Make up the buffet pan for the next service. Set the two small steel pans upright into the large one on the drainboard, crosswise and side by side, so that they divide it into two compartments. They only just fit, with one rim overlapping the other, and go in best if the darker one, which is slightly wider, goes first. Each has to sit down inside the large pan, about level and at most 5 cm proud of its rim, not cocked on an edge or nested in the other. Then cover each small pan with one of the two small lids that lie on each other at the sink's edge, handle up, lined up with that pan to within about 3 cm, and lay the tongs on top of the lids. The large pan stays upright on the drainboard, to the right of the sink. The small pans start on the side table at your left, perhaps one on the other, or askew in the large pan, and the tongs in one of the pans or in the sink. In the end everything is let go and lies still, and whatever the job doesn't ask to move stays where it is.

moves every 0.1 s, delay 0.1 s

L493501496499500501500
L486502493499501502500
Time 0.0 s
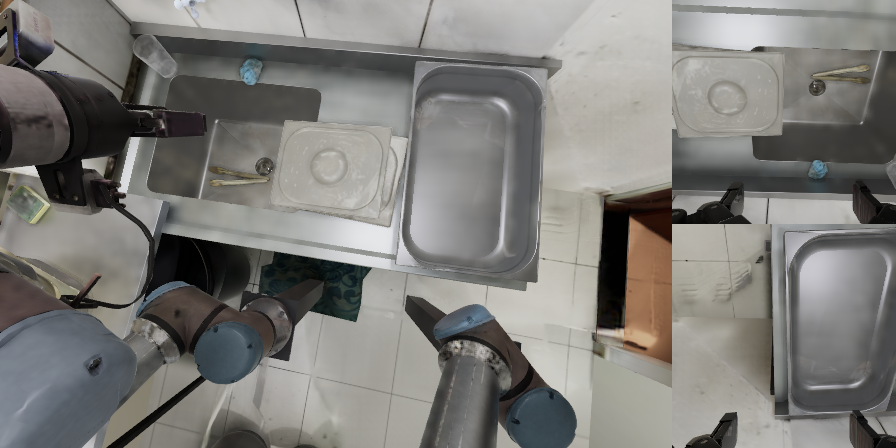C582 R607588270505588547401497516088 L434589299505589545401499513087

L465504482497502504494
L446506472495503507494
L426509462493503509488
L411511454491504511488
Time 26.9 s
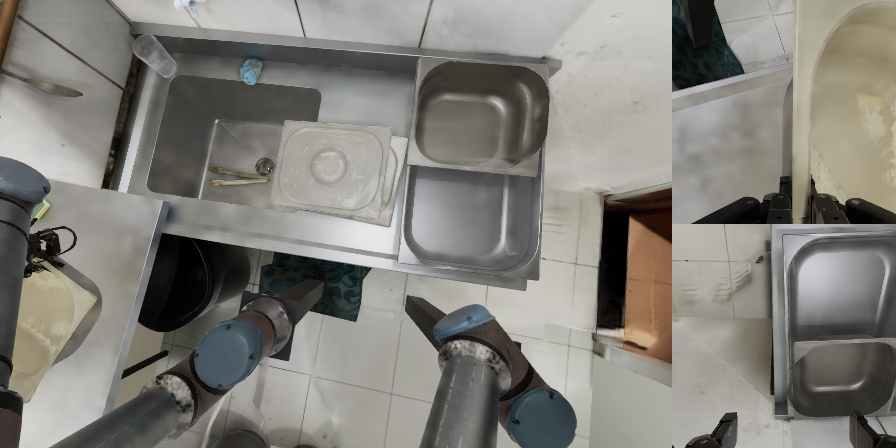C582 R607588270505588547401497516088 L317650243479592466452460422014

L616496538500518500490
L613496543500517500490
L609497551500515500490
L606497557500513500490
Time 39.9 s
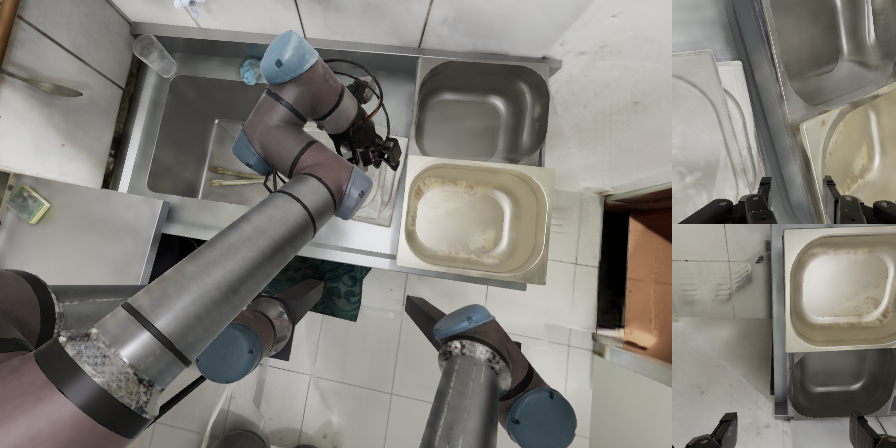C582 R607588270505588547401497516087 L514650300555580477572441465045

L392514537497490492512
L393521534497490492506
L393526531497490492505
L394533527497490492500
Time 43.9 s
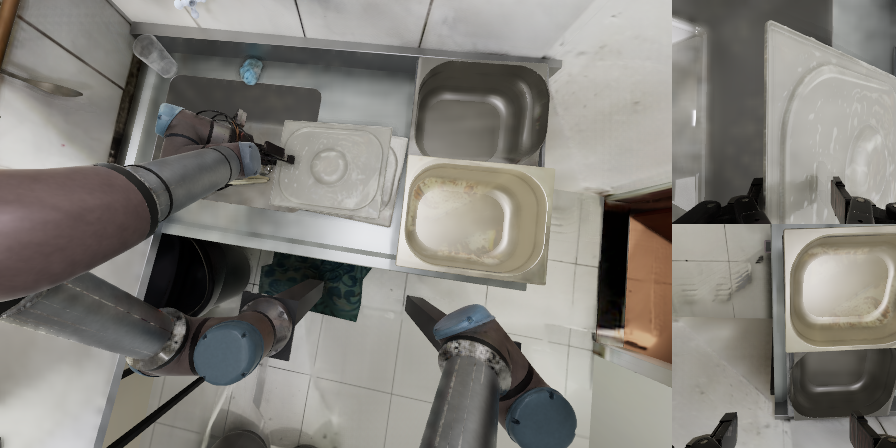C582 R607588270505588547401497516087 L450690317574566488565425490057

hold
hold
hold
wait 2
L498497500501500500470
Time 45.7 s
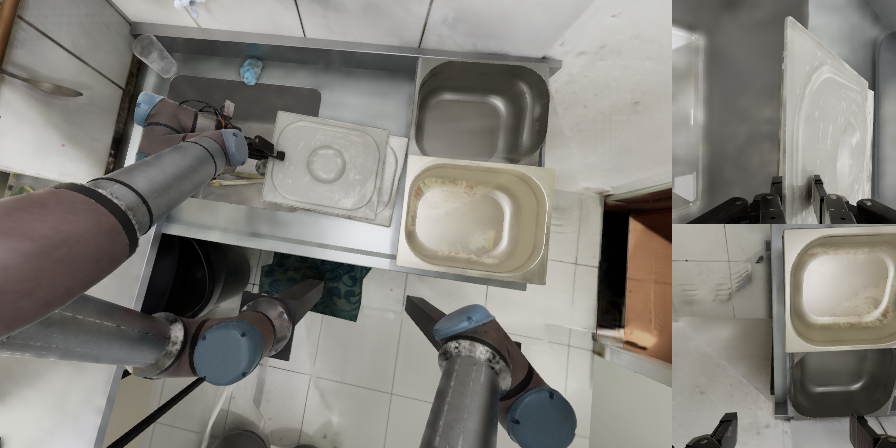C582 R607588270505588547401497516087 L446678317575565487564424490025

L489428502500500500476
L503421500500500500478
L515415497501499500480
L525408496501499500483
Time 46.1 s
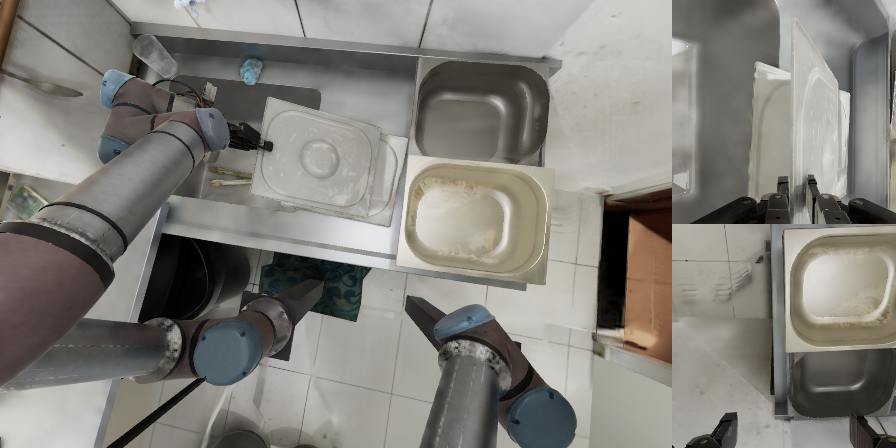C582 R607588270505588547401497516087 L444661318575565487565424490016

L532403494501500500485
L531398494501500500488
L528394495500500500491
L523396495500500500494
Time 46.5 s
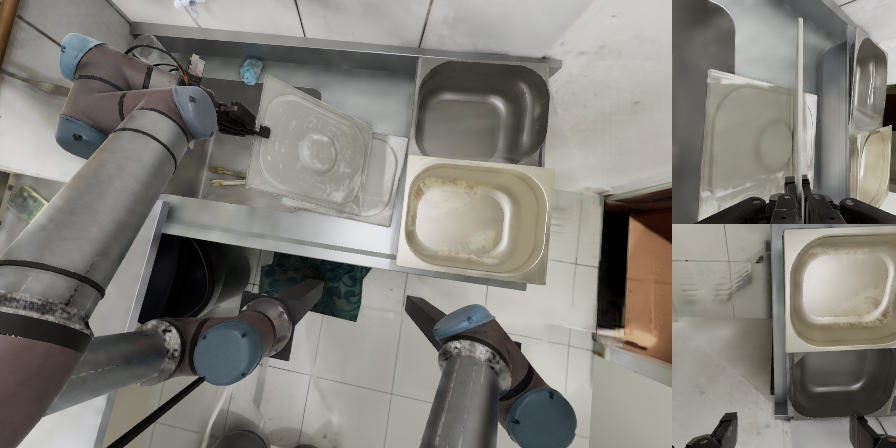C582 R607588270505588547401497516087 L450639317575565487565424490006

L519398496500500500495
L515416497501500500495
L511433497
L507455498
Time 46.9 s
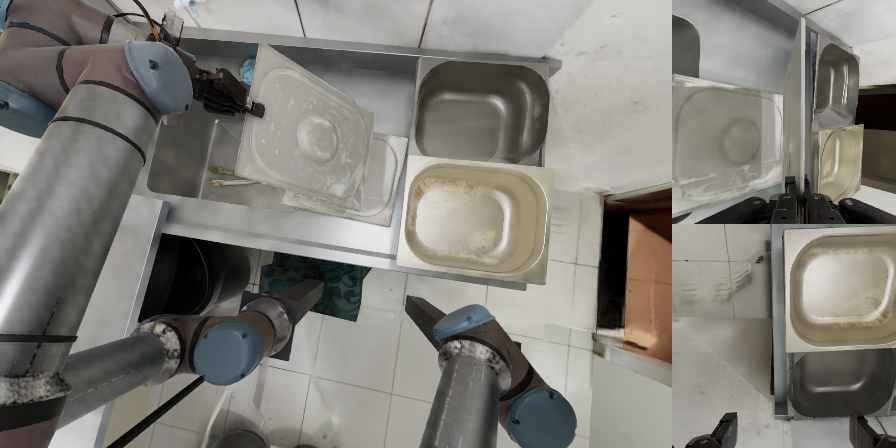C582 R607588270505588547401497516087 L455616316574565487565424490005

L504472498
L502484499
L501491499
L501494500
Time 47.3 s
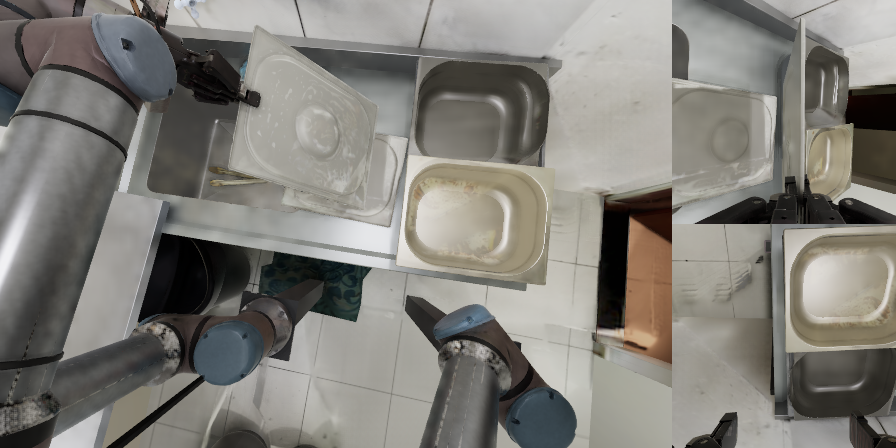C582 R607588270505588547401497516087 L456608316574566487565425490005

L501496500
L500496500
L500498500
hold
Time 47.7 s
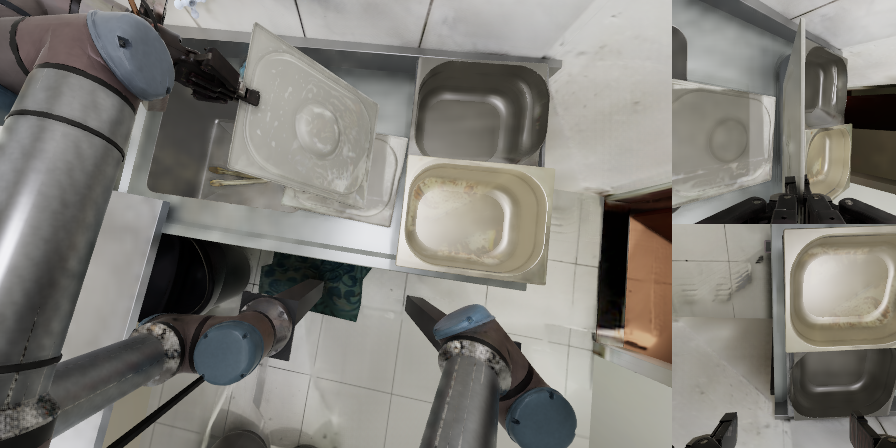C582 R607588270505588547401497516087 L456607316574566488565425489005

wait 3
L507498501
L514495502
L535487505
L553480507
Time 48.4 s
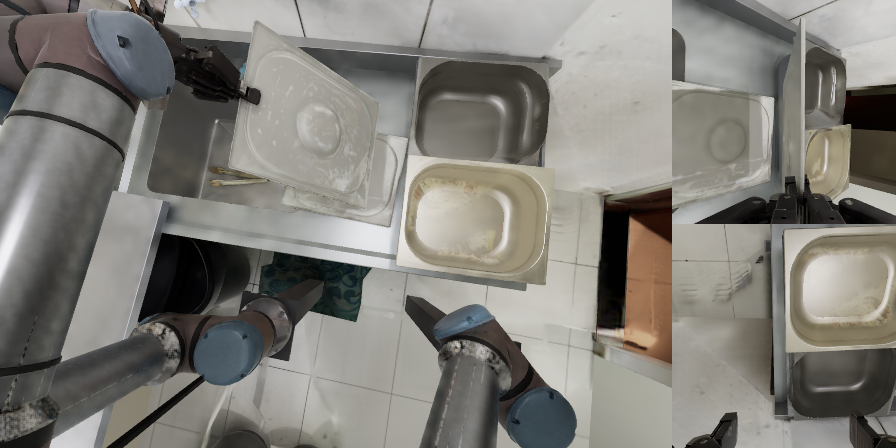C582 R607588270505588547401497516087 L458607316575566488565425489005

L573473510
L587468511
L597468513
L603469514499500500495
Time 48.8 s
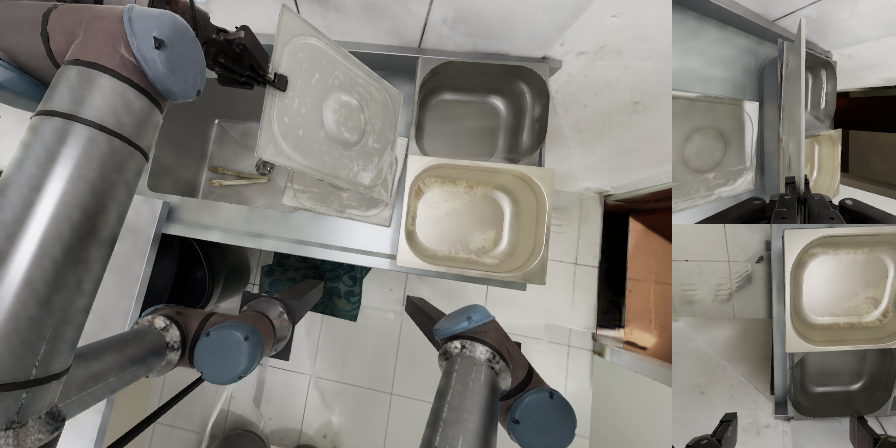C582 R607588270505588547401497516087 L473601318574566488565425489005

L606476516
L609482518498499500495
L610488520
L611494522498498501495
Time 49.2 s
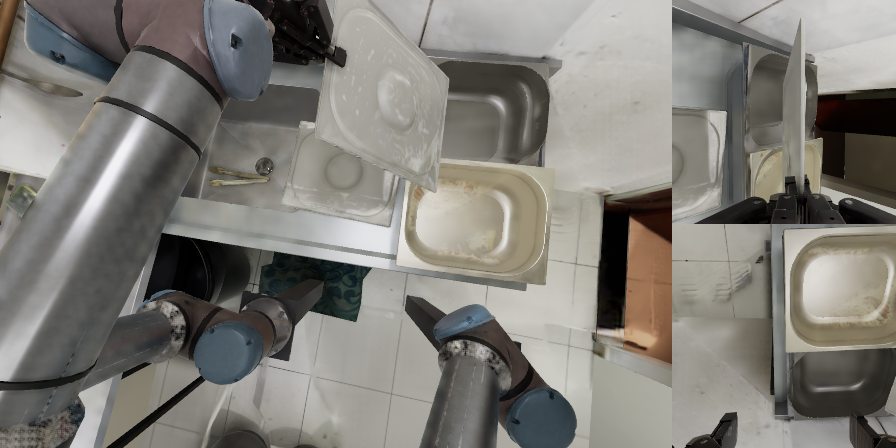C582 R607588270505588547401497516087 L494595322574566488565425490005

L612498523498498501495
L612501523497498501495
L612502524497498501495
L613503524497498501495
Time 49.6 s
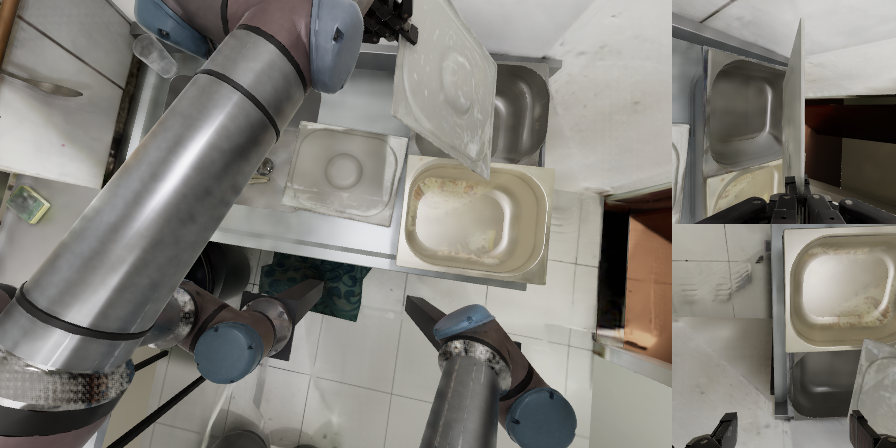C582 R607588270505588547401497516087 L524593328574566488565425492005

L609505523497498501495
L605508522
L583518517
L563528512
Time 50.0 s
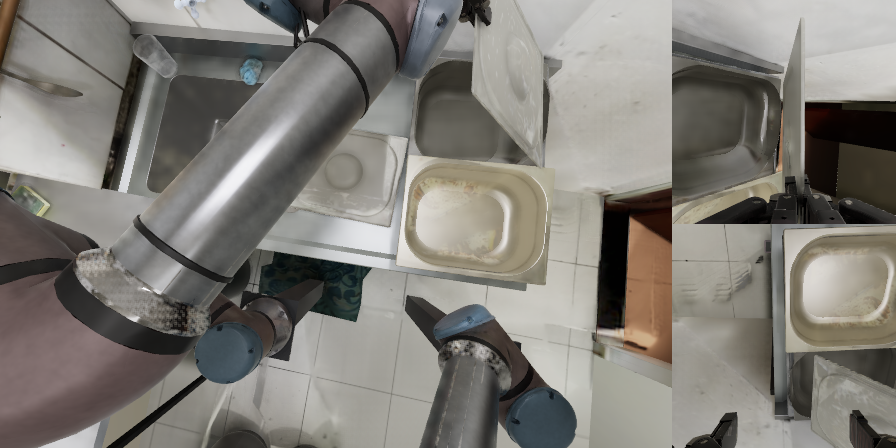C582 R607588270505588547401497516087 L550594334574566487566425495005

L537539508
L518546505
L495553504
L477559503
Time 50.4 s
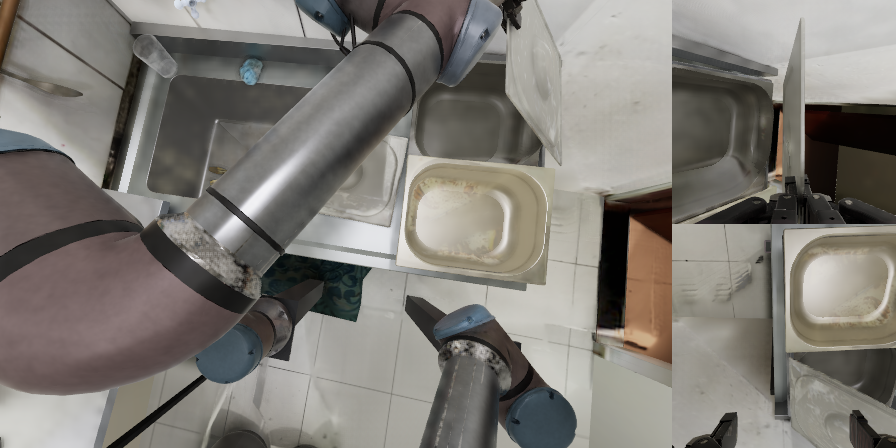C582 R607588270505588547401497516087 L561600336574566487566425495005

L465563503
L457565503
L457570502
L458573501
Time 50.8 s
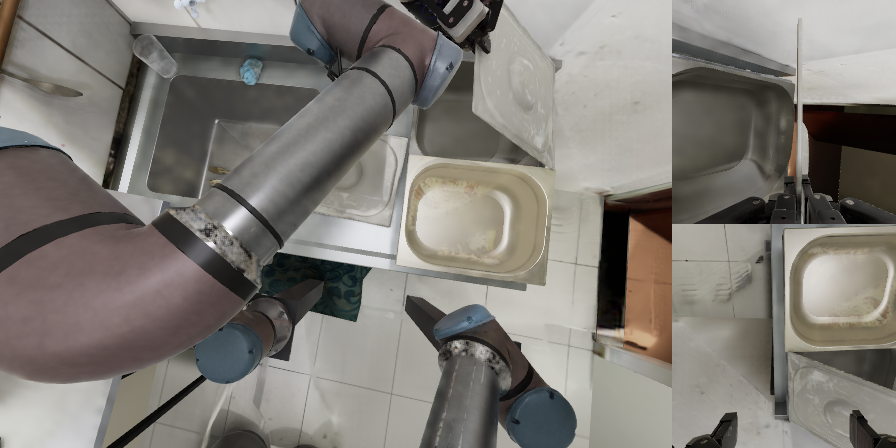C582 R607588270505588547401497516087 L554614337574566487566425495008

L462576501499500501492
L466579500499500501490
L472574499499500501488
L478568499499500501486
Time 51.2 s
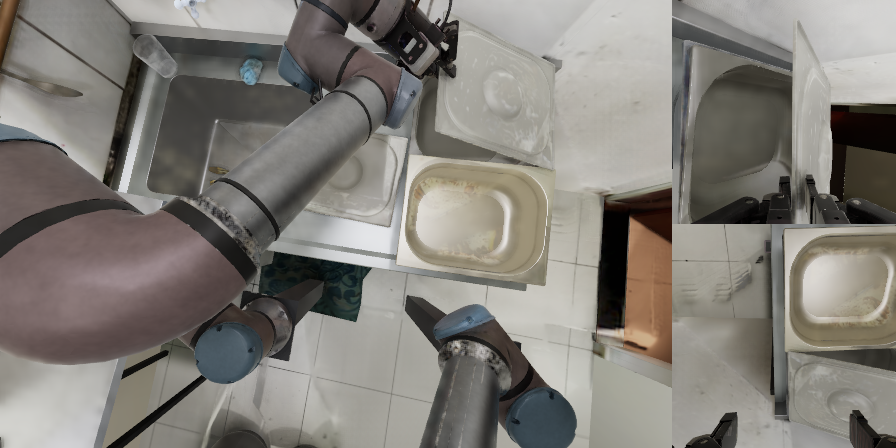C582 R607588270505588547401497516087 L545631337574566487566425495015

L483558498499500501483
L487550499499499501482
L491540499499499501481
L493531499499499501480
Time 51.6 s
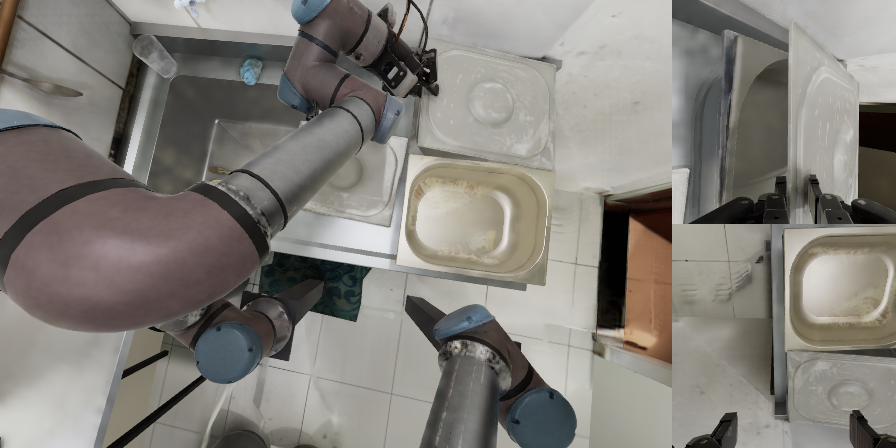C582 R607588270505588547401497516087 L541643337574566487566425495020

L495522499499500501479
L496515499499500501478
L497510500
L498508500
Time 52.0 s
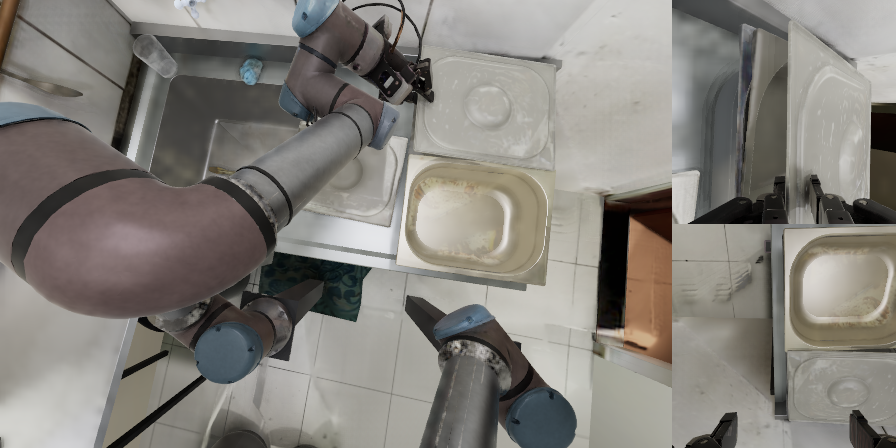C582 R607588270505588547401497516087 L540649337574566487566425495022

L498506500
L498506500
L498505500
L498504500
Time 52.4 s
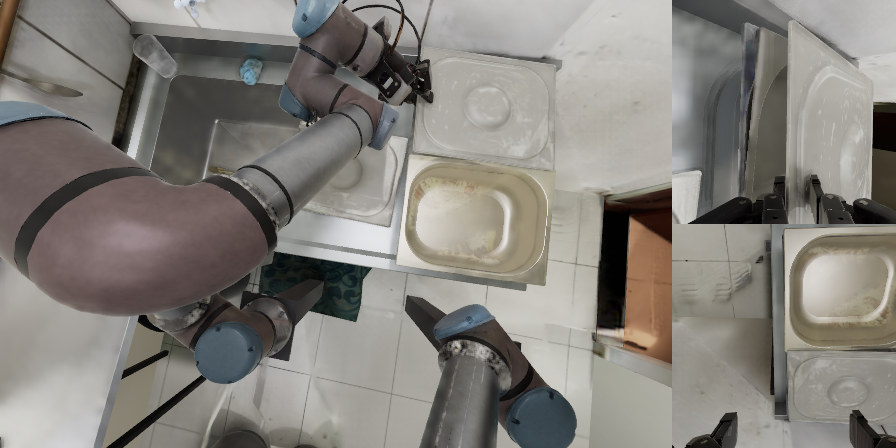C582 R607588270505588547401497516087 L540650337574566487566425495023

L499503500
hold
hold
hold
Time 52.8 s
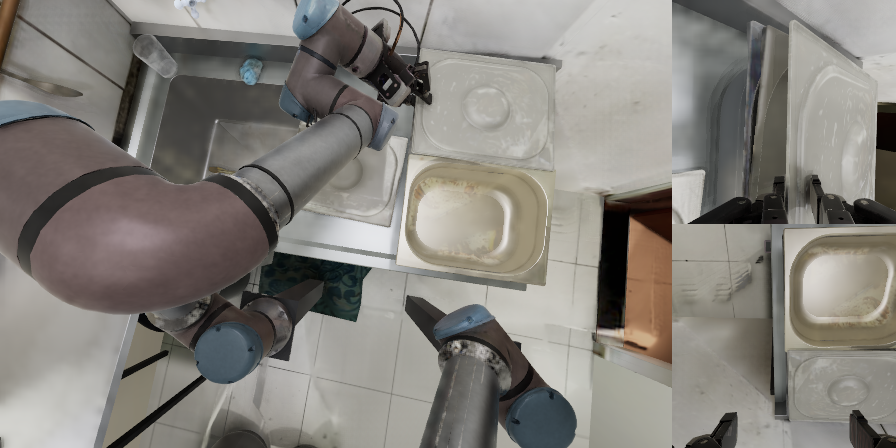C582 R607588270505588547401497516087 L540651337574566486566425496023

hold
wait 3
L501498500501500500514
L501497500
L496497501501500500513
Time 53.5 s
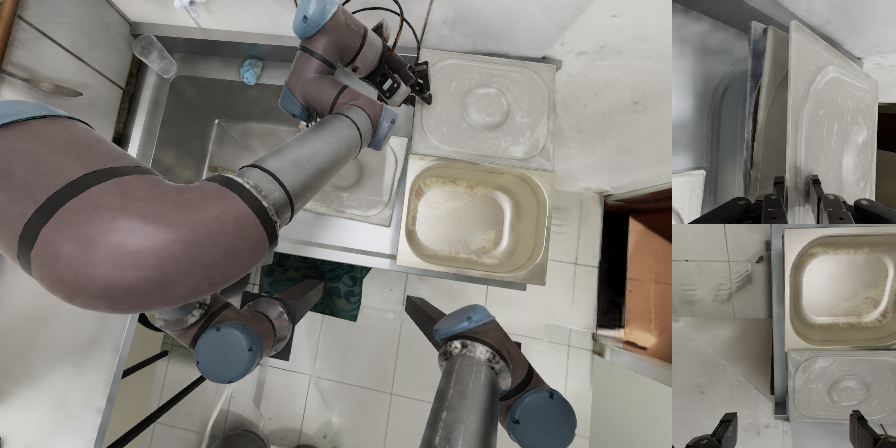C582 R607588270505588547401497516087 L540651337574566487567425496023

L491497502500500500513
L483497503500500499509
L475497504
L460493506
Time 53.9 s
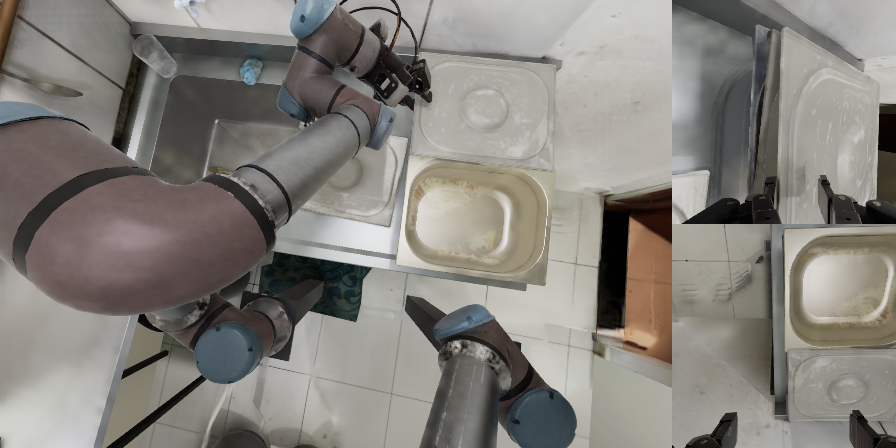C582 R607588270505588547401497516087 L538651337573567487567426496037

L447489508
L432488496501501499505
L421489484501502499505
L415493465502503499511
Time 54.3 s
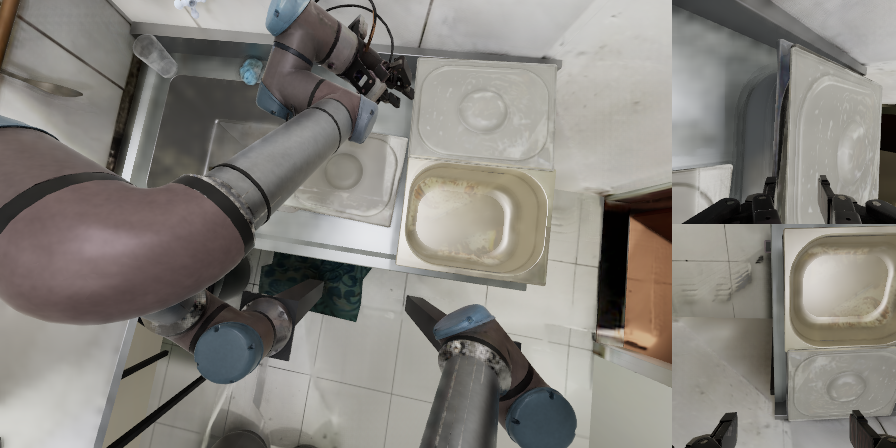C582 R607588270505588547401497516087 L526650338574566487566425496036

L412497450502504499511
L411503443502504499513
L411507440502505499513
L410514447502505499511
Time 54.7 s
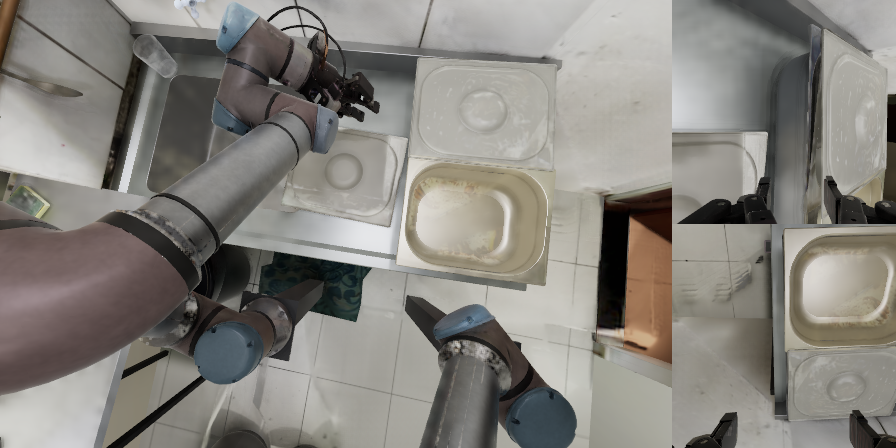C582 R607588270505588547401497516087 L505649328574566486566425493047

L410520454502504499510
L409528467502504499505
L408535478502503499500
L407542491502503499500
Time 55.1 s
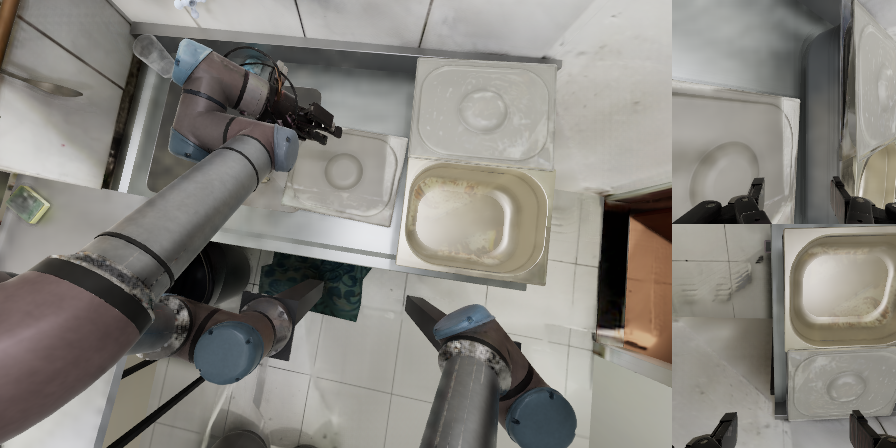C582 R607588270505588547401497516087 L483654317573566484565425489057

L406548501501502499500
L409551507501502499500
L412551511
L428542510
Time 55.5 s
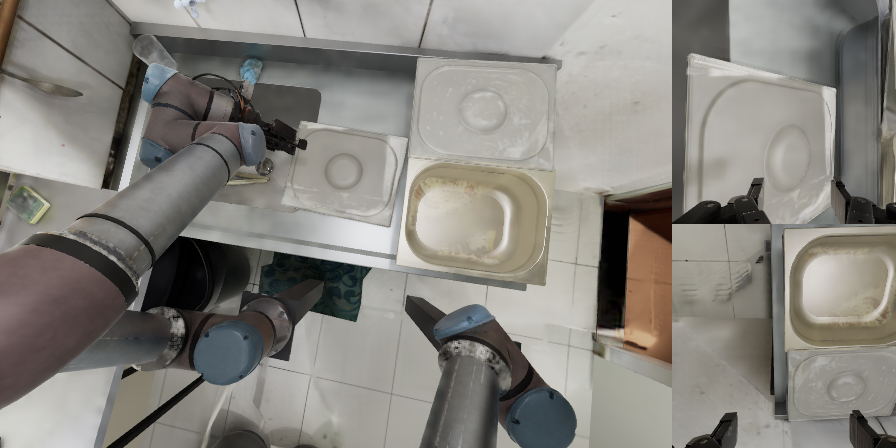C582 R607588270505588547401497516087 L461665317573566484565425487057

L443534509
L462522506
L477513504
L488507502
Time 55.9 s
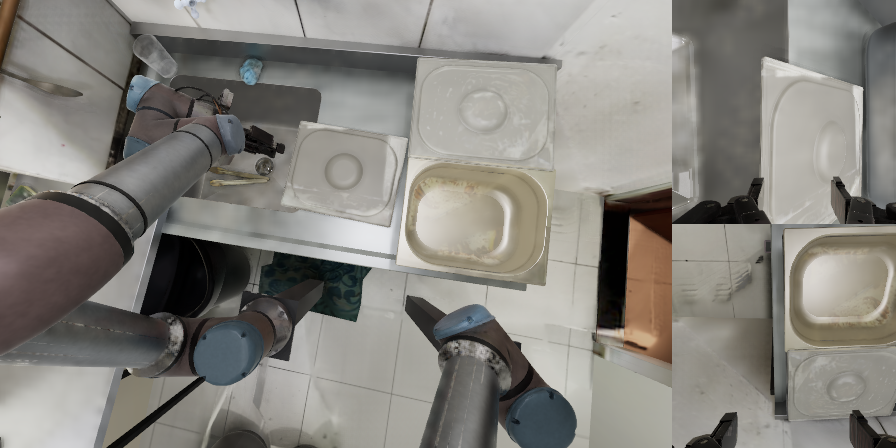C582 R607588270505588547401497516087 L446673319573566483564425486057

L494503501
L498501501
hold
hold
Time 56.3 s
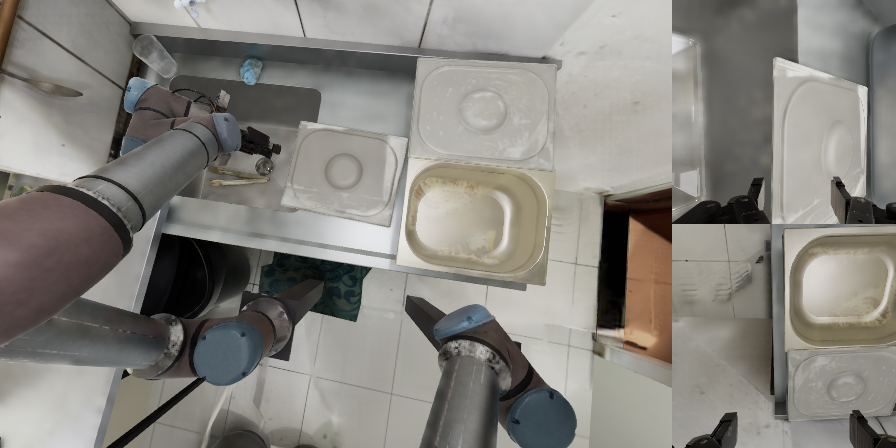C582 R607588270505588547401497516087 L444675319573566483564425486057

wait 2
L505503499
L509508497
L519519494
L529530490
L534534489
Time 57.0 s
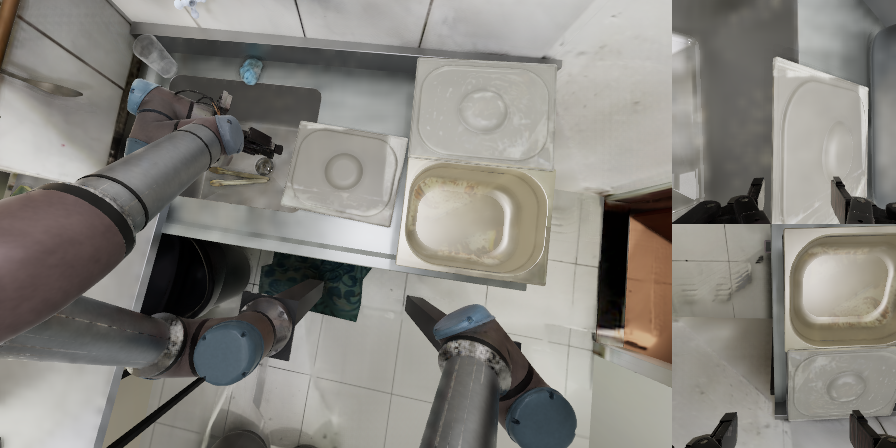C582 R607588270505588547401497516087 L446676319574566484564425486057

L536535489
L534532490
L532529491
L526523492
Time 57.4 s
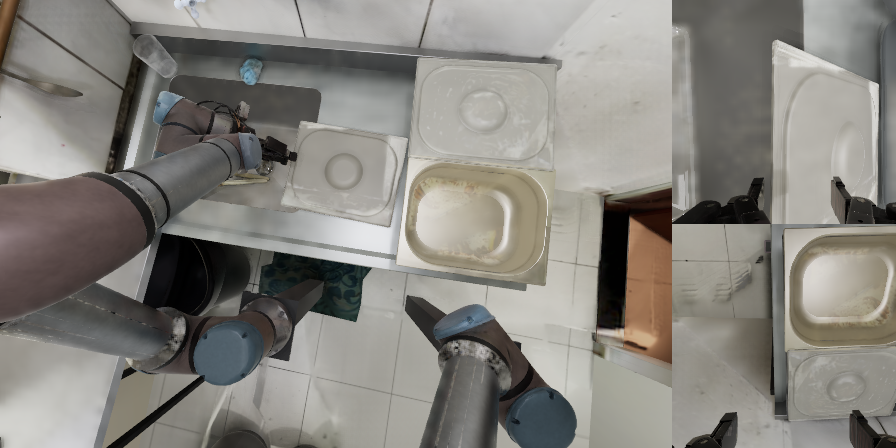C582 R607588270505588547401497516087 L454684317574566484564425486057

L520518494
L513512495
L508507497
L505504498
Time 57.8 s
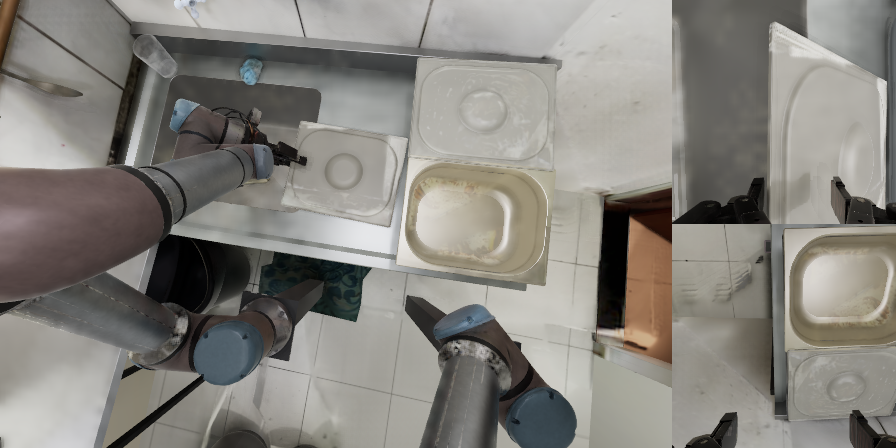C582 R607588270505588547401497516087 L459689315574566484564425486057

L503502499
L502501499
hold
hold
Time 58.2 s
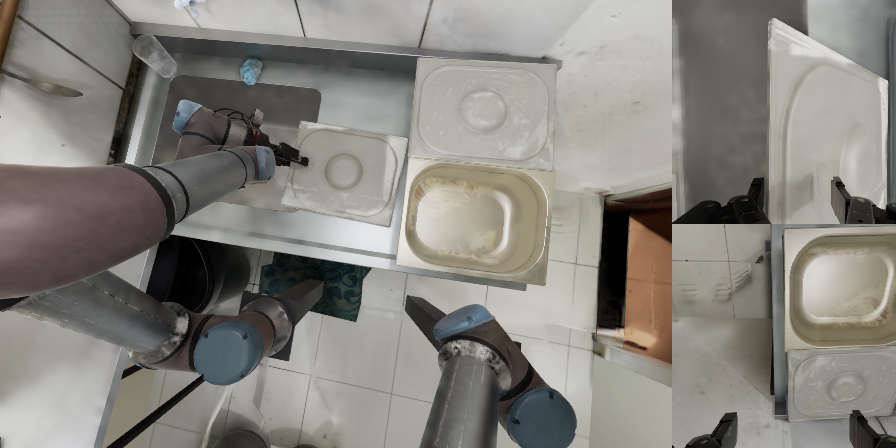C582 R607588270505588547401497516087 L460690315574566484564425486057

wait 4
L498498500500500500470
L497496501500500500470
L495492501500500500460
L493488502500500500460
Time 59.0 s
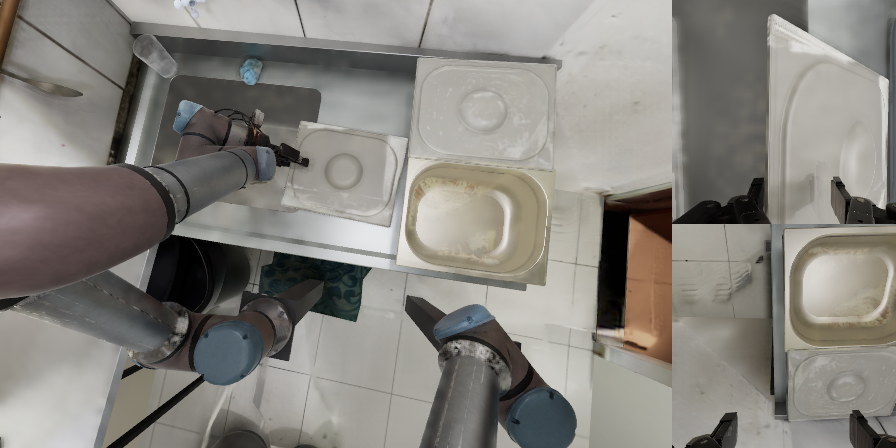C582 R607588270505588547401497516087 L460690315574566483564425486057

L492484503501500500460
L492483503501500500469
L492482503501500500470
L492481503501500500470
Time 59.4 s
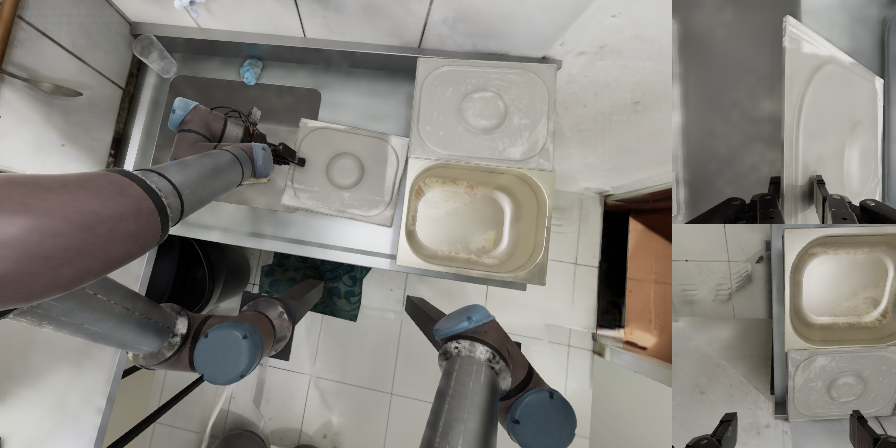C582 R607588270505588547401497516087 L459687315574565483564424486030

L489470504
L486458504
L483447505
L481438505500499500474
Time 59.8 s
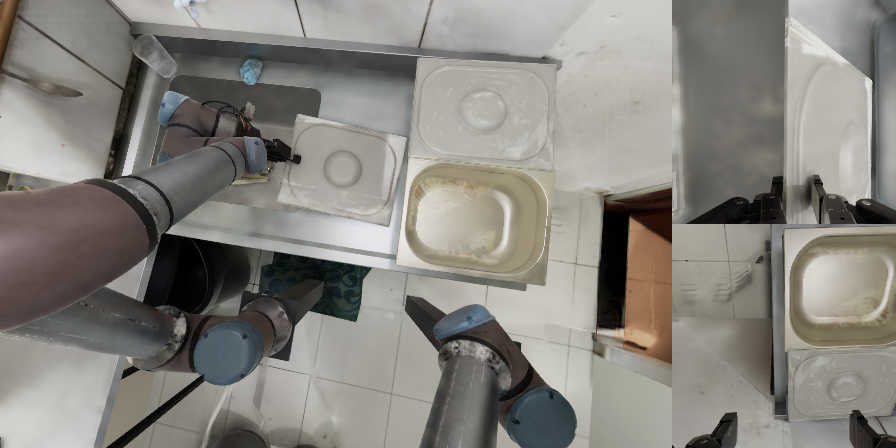C582 R607588270505588547401497516087 L457680315574565483564424486025

L484432504500499500476
L487427503500499500478
L501421500500500500480
L514415497501500500483
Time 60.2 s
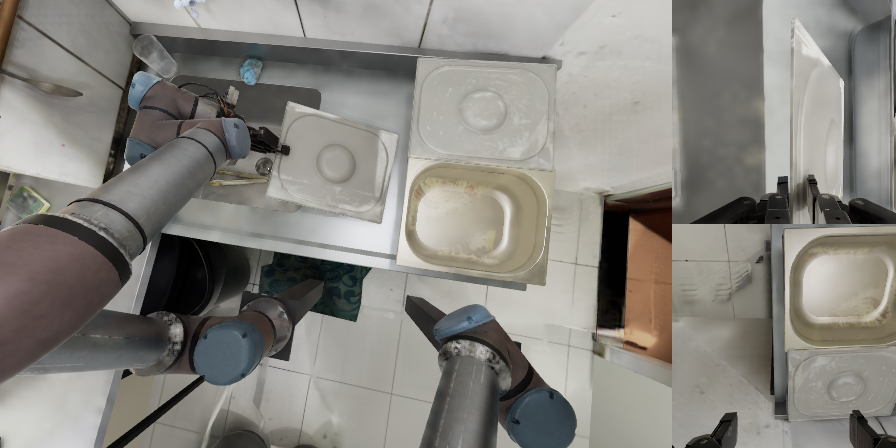C582 R607588270505588547401497516087 L453665316574565483564424487016

L524408495501500500485
L532402493501500500487
L531397493501500500489
L528393493500500500492
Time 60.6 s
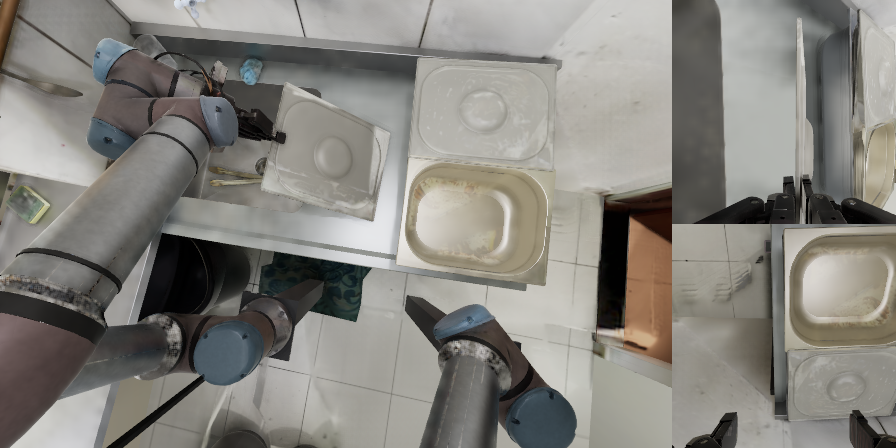C582 R607588270505588547401497516087 L458644316574565483564424486007

L523395494500500500494
L519398495500500500495
L515415496501500500495
L511432497
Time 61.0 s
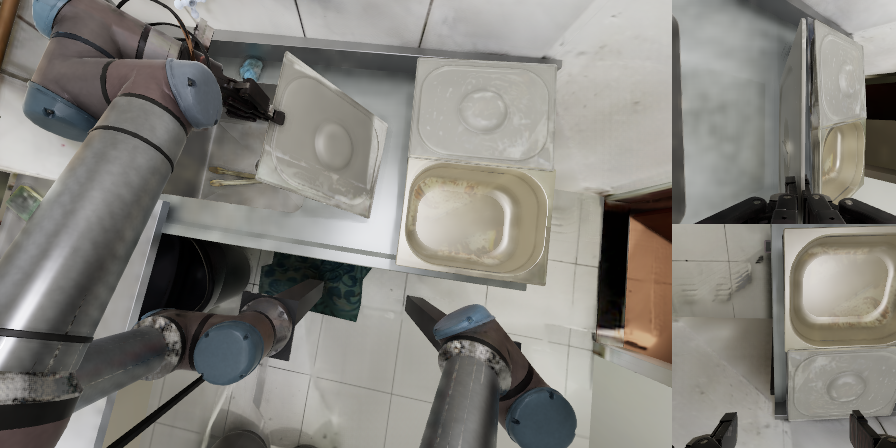C582 R607588270505588547401497516087 L464620314574566483564424487005

L507454497
L504472498
L502484499
L501491500
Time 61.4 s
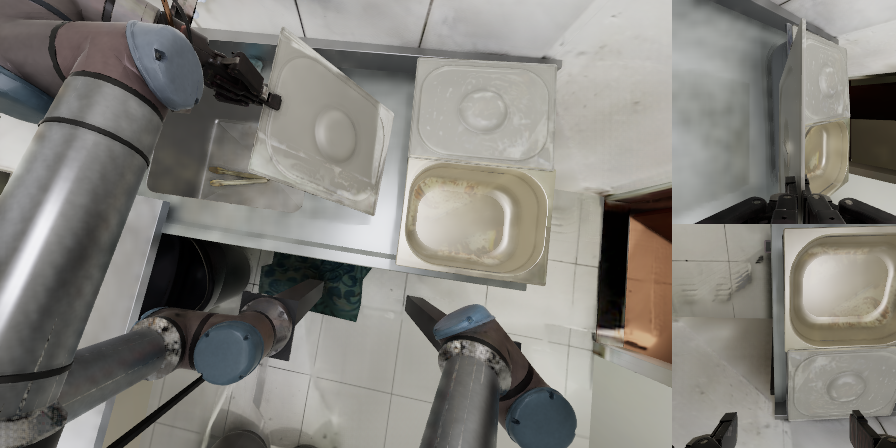C582 R607588270505588547401497516087 L466608314574566484564425486005

L501494500
L501495500
L500496500
L500498500
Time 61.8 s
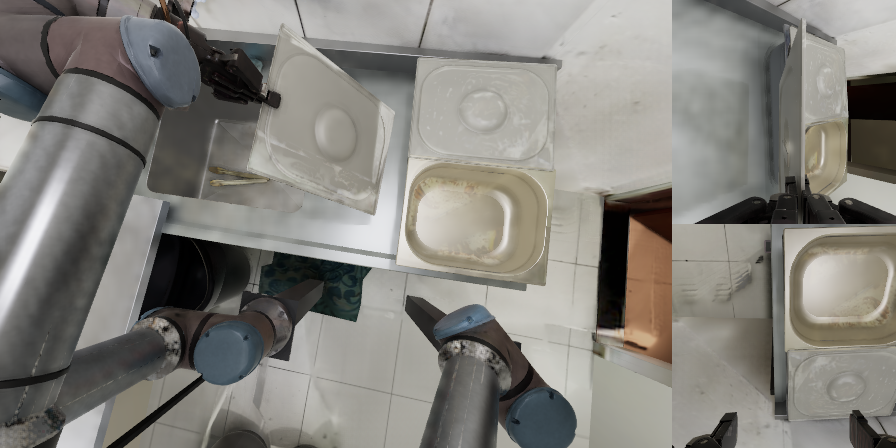C582 R607588270505588547401497516087 L466607314574566484564425486005

hold
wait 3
L506497497
L512494493
L530483483
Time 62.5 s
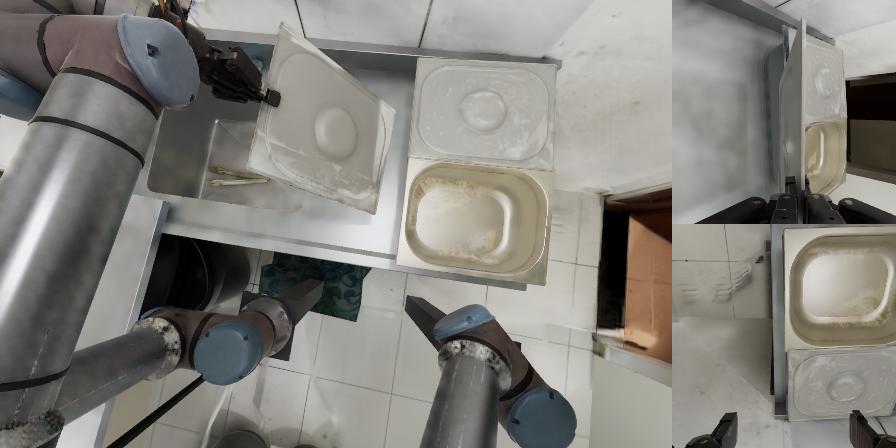C582 R607588270505588547401497516087 L466606314574566484564425486005

L547474474
L564467464
L577463457
L586467452500499500495
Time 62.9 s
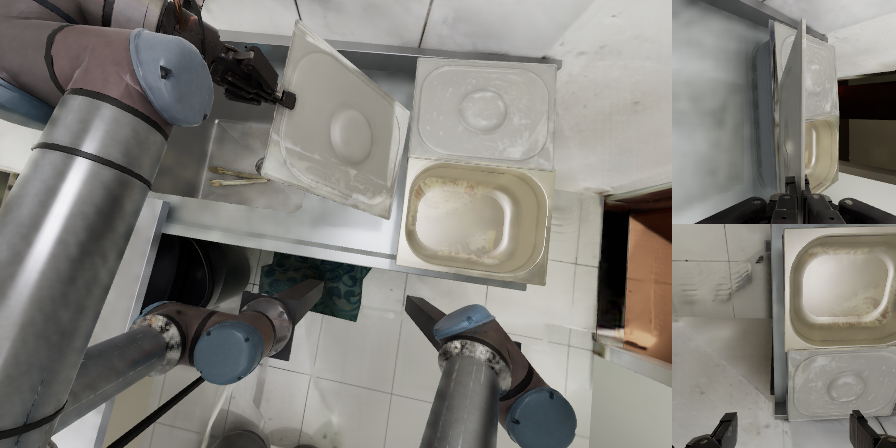C582 R607588270505588547401497516087 L476600309574566484564425486005

L592472448
L596481446501498500495
L598489445501497500495
L600495444501497499495
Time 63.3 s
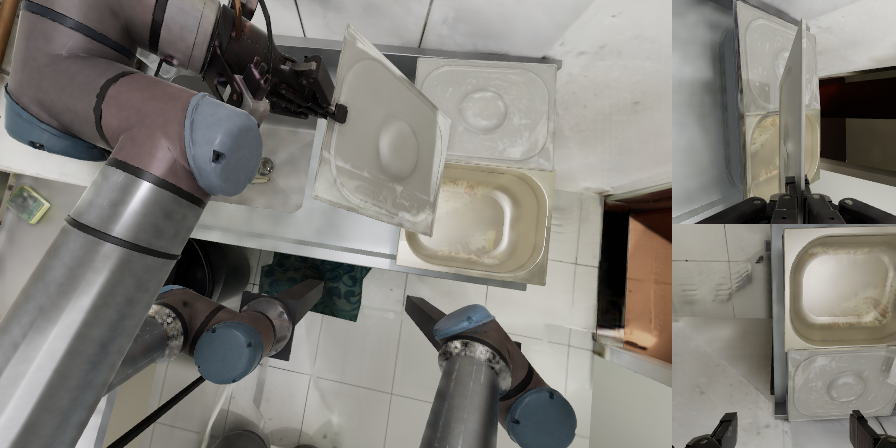C582 R607588270505588547401497516087 L497593297574566485565425486005

L601498444502496499495
L602500444502496499495
L602501444502496499495
L600502445502496499495
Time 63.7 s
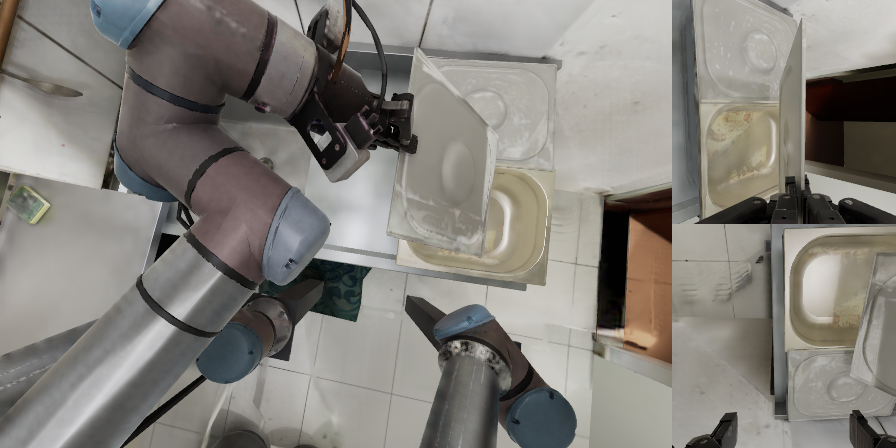C582 R607588270505588547401497516087 L522593284574566488565425486005

L599503445502496499495
L582513455501497499495
L566523464
L543534476
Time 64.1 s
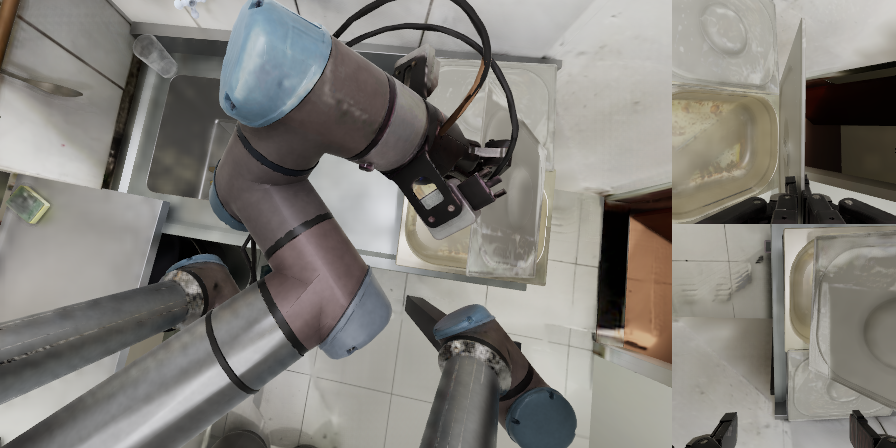C582 R607588270505588547401497516087 L542593273575566491565425487005

L525543486
L501551495
L481557502
L467562506
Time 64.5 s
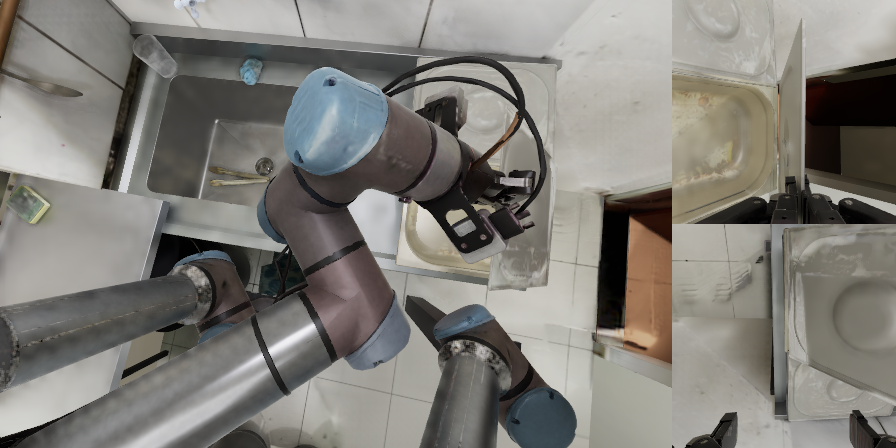C582 R607588270505588547401497516087 L552602268575565492564425487005

L458565509
L457571509
L458573509
L462576508500499501492
